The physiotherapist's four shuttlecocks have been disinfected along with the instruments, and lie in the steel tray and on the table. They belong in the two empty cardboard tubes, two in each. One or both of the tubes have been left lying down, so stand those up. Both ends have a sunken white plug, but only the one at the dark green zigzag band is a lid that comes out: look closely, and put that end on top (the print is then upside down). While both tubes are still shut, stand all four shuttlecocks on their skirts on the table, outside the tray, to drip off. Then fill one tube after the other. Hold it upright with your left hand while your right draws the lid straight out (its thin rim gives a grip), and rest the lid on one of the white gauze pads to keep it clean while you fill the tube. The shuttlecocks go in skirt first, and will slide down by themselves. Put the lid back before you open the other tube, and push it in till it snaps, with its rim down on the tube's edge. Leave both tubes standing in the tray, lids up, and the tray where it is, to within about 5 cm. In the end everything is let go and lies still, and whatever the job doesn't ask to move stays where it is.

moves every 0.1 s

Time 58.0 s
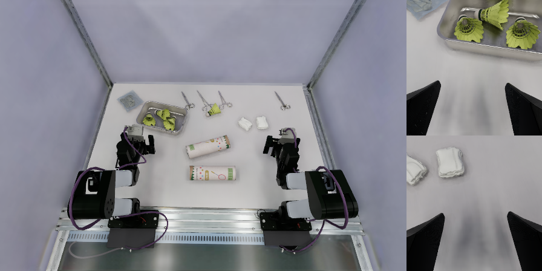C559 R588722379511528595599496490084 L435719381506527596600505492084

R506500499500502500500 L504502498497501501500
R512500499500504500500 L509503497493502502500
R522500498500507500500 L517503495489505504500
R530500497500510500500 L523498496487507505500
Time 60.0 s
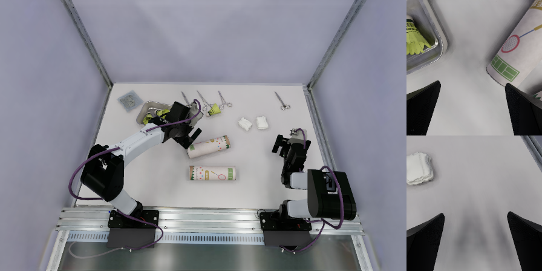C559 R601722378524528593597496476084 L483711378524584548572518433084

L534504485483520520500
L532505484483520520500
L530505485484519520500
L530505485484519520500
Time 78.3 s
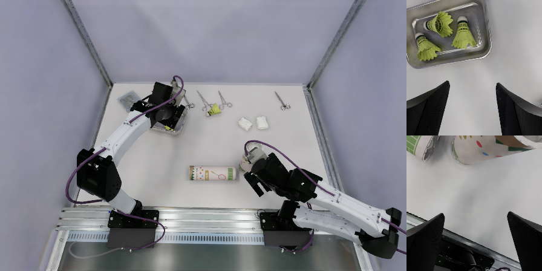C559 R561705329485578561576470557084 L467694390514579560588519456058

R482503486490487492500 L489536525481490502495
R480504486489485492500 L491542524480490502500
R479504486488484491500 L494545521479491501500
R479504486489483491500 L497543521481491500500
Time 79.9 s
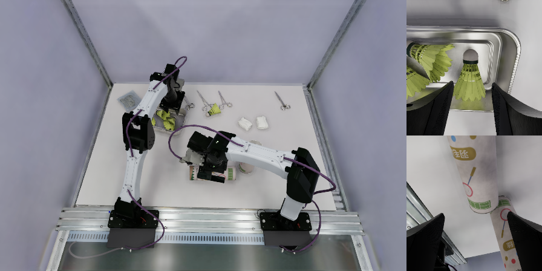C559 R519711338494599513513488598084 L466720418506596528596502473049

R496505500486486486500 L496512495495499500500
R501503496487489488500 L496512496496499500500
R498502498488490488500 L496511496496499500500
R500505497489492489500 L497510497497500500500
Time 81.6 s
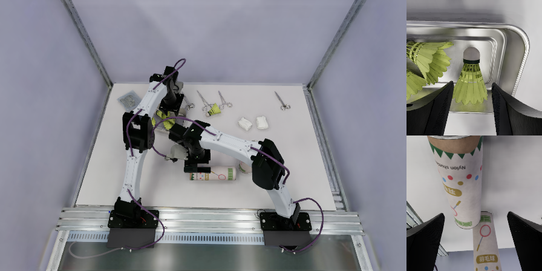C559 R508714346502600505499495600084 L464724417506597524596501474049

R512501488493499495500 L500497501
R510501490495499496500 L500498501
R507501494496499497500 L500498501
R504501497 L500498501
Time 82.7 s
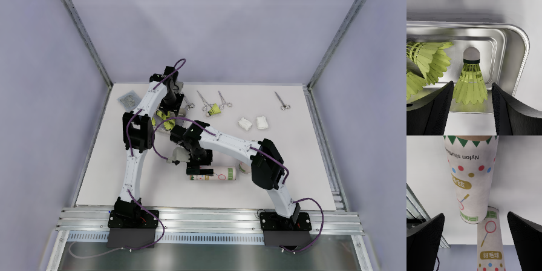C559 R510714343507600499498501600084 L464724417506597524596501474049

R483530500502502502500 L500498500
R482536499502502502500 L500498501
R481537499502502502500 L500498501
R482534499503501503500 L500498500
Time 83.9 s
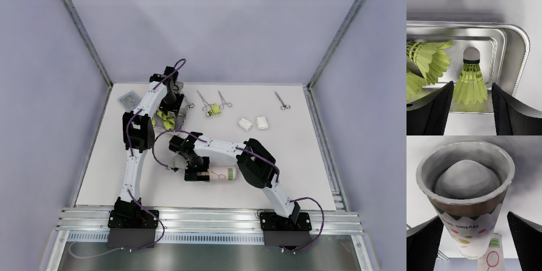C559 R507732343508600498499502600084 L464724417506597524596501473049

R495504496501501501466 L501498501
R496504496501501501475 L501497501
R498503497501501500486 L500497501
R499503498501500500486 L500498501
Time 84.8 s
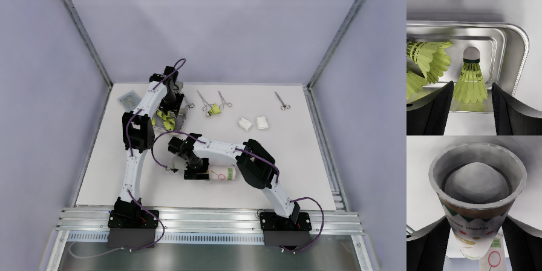C559 R507733342508600500499500600065 L464723417506597524596501474049

R505466495
R505457495498500498490
R499453500500500501490
R496454504501500504490
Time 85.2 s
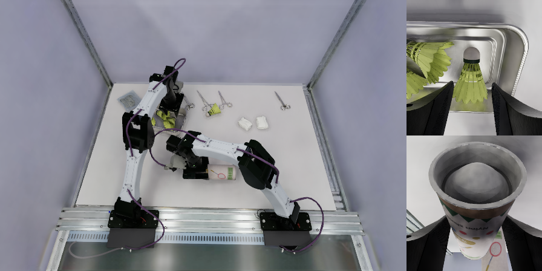C559 R506727341509600499500501600065 L464723417506597525596501474049

R499464503501500503490
R502472501 L499502499
R504476501 L499502499
R503477501 L499502499
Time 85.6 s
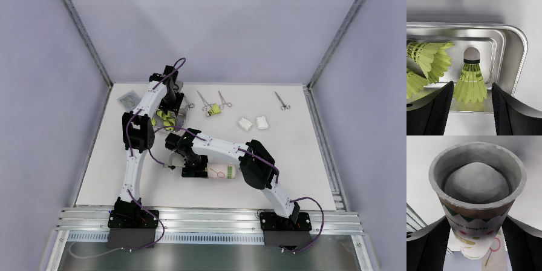C559 R506724342509600499500501600065 L464723417506597525596501474049

R502477502 L500502499
R502479502 L500502499
R502484501 L500502499
R503489501 L500502499
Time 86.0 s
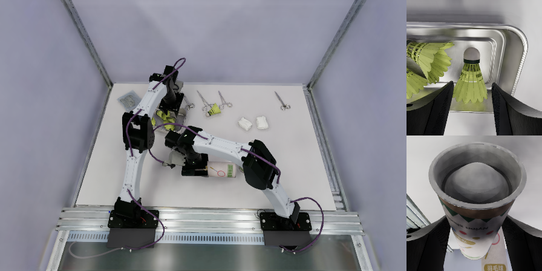C559 R506720341508600499500501600065 L464723417506597525596501474049

R501494502 L500502499
R500499502 L500502499
R499502501 L499502499
R499503501 L499502499
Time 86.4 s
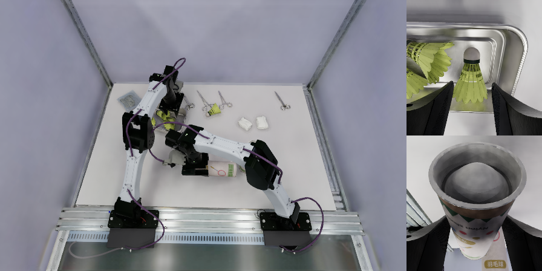C559 R506718341507600499500501600065 L464723417506597525596501474049

R499503501 L500502499
R499503501 L500502499
R499503501 L500502499
R499503501 L499502499
R499503501 L500502499
R499502500
R499502500
R498501501501501503490
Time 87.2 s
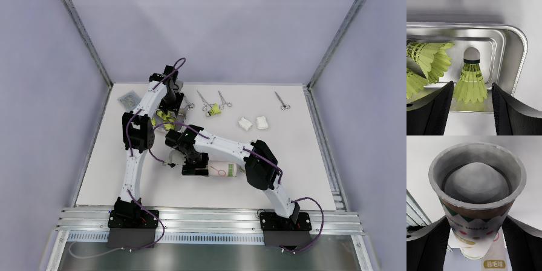C559 R506718341507600499499501600065 L464723417506597525596501474049

R498500503502502505490
R497497505504504511490 L499502499
R497493506505505515490
R497486509506508521490
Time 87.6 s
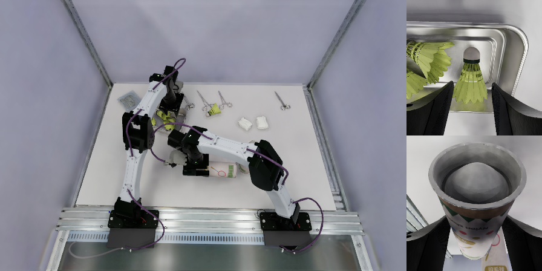C559 R506718342500600501500499600065 L464723417506597525596501474049

R494481512508509525490
R493482513508510527490
R491483512508510528490
R491483512507510528490
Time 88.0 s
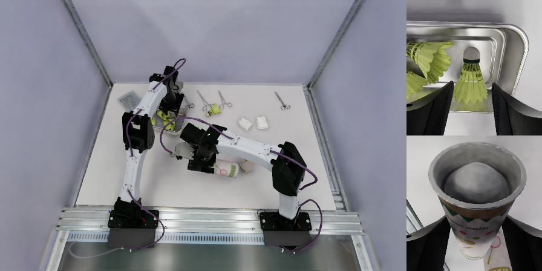C559 R508713344478597509508493599065 L464723417506597525596501474049

R492482512507510529490
R493479513507509531490
R494477513507509532490
R493475514508509533490
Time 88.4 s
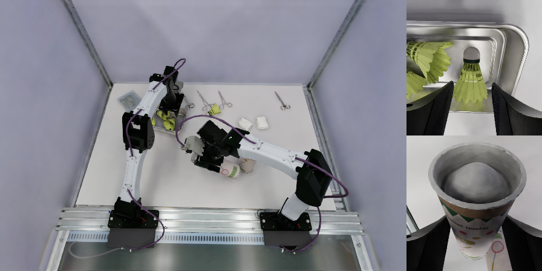C559 R510709345459590516517491598065 L464723417506597525596501474049

R492475515508508533490
R490475514508508533490
R488474514508508533490
R486473512509507534490
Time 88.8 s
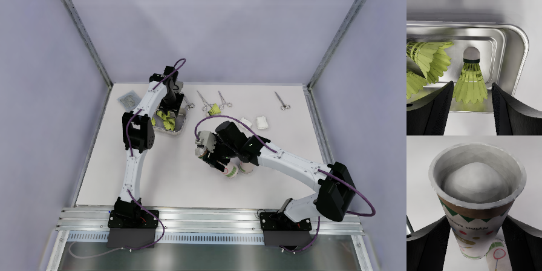C559 R512703347437573526529490595065 L464723417506597525596501474049

R484472510509507534490
R483471508510506535490
R482469507511506535490
R481469505512505535490
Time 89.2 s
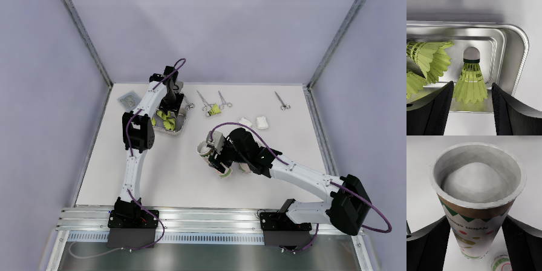C559 R511700347423553535536492593065 L464723417506597525596501474049

R481468502512505535490
R480468498512503535490
R479467494513501535490
R481473492512500531490
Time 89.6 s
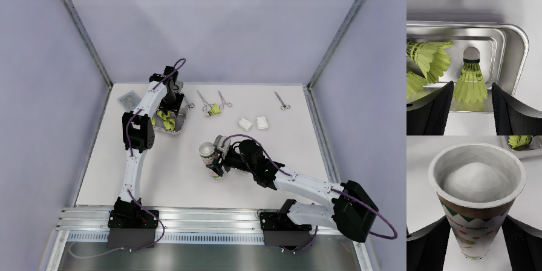C559 R508699345414531540540495592065 L464723417506597524596501474049

R484479491511499527490
R487481495510500523490
R489484497509501519490
R491494500505501513490
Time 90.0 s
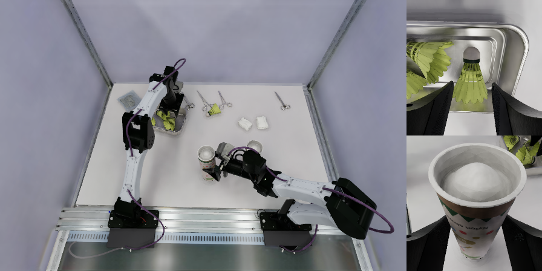C559 R505699341409515538538494592065 L464723417506597524596501474049

R495502501503502509490
R498507503501503506490
R499506502501503505490
R499503502501502505490
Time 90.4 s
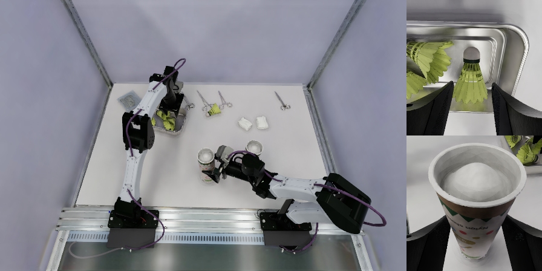C559 R505703341409515538538495592065 L464723417506597524596501474049

R498500502501502506490
R498501502501502506490
R498503502501502506490
R499504501501502505490
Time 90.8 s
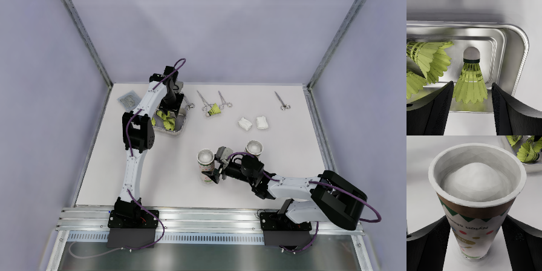C559 R505705341409515538538495592065 L464723417506597524596501474049

R499503501501502505490
R500502501500502504490
R500501501500502504490
R500500501500502504490
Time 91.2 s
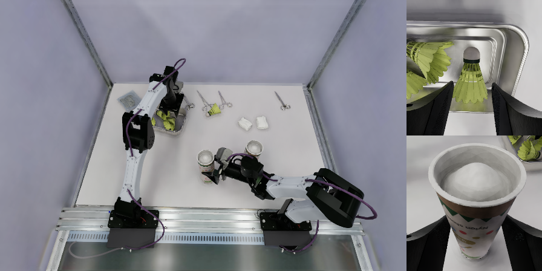C559 R505707341409515538538495592065 L464723417506597525596501474049

R500500500500502504490
R500500500500502504490
R500500500500502503490
R500500500500502503490
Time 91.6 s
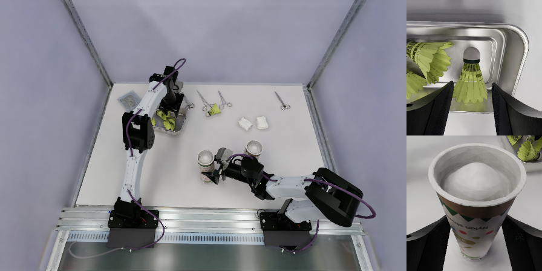C559 R505707341409513539538495592065 L464723417506597525596501474049

R500500500500502503490
R500500501500501502520
R500500501500501502520
R500500501500501501518
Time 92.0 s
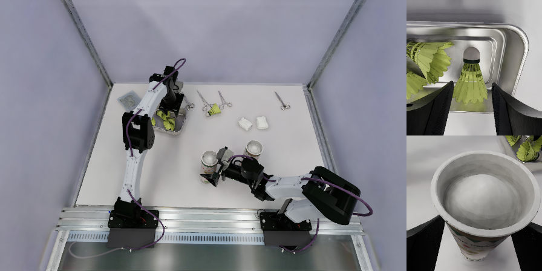C559 R505707341409512540540496592083 L464723417506597525596501474049

hold
R500498500
hold
hold
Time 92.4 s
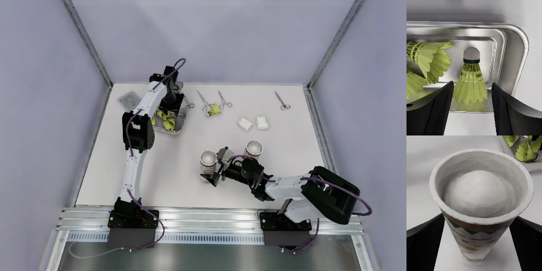C559 R505707341409511541540496591083 L464723417506597525596501474049

hold
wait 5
R506500497499499499500 L500506503501501500500
R511501494 L501512506501502500500
R521503488498498497500 L500521508501503500492
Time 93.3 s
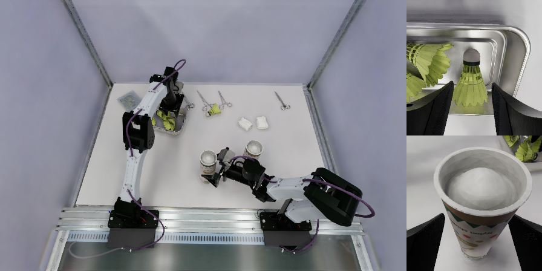C559 R506706340409510541540496591083 L464724418506597525596501473048

R527506484496497495500 L500526510501504500492
R532512482494497493500 L500531509500503500493
R533517483493498491500 L500532508
R525506488496499494500 L500534506
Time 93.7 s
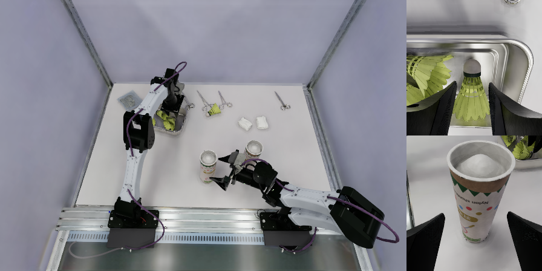C559 R514703337409509541540496591083 L465728420507596527596502471041

R517494493499499498500 L499535503497501500500
R509493497 L499530501496501501500
R505501499498499497500 L499523501497501500500
R502508500497498496500 L499518500
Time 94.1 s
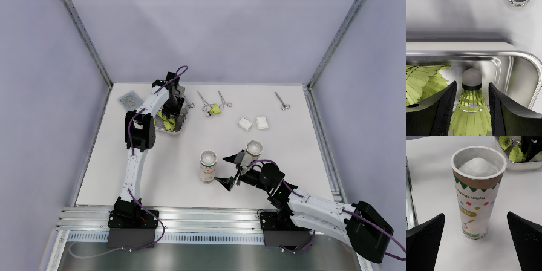C559 R518700335409507541541496591083 L465734420506596526596502471041

R501508500497498496500 L499512501
R500505501498498497500 L499511501
R500504500498499497500 L499511500498500500479
R500503500499499497500 L499510499498500500479
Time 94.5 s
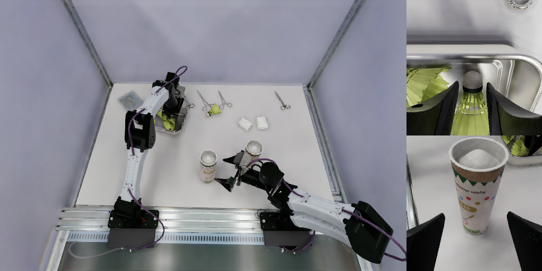C559 R519702335409511540540497591083 L464735420506596526596501471028

L500509499498500500485
R498495501 L500505500
R498492502 L500502500
R498492502 L500501500
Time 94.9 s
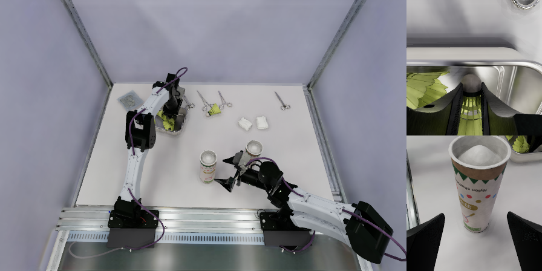C559 R518702335409513540540497592083 L464737420507597525596501471021

R499496502
R500498501
hold
hold
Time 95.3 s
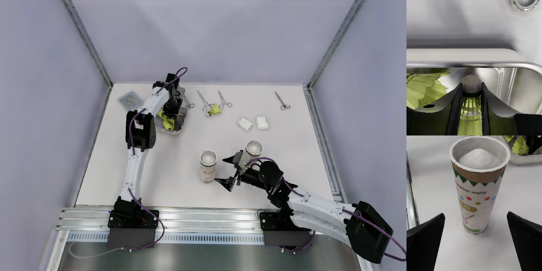C559 R518702335409512540540496592083 L464737421507597525596501471021

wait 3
L499496496
L499492494499500501500
L498484490498500501500
L496477486496500501500
L497477487497500501500
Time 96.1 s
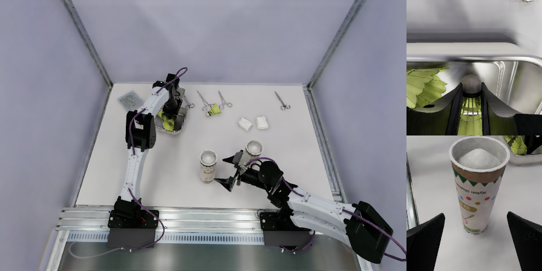C559 R518702335409512540540496592083 L464736418506597522596501471021

L497471490
L498471493
L498467495
L499464498504500499500
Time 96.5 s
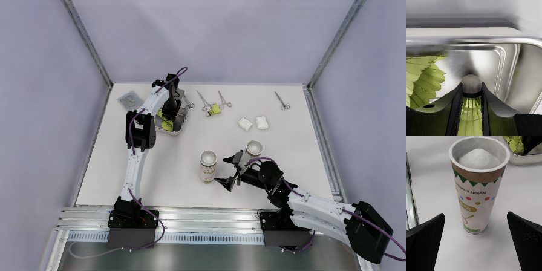C559 R518702335409512540540496592083 L463735416505598517596500470021

L500462502506500499500
L501462504507500499500
L501461505508500498500
L501460507508500498500
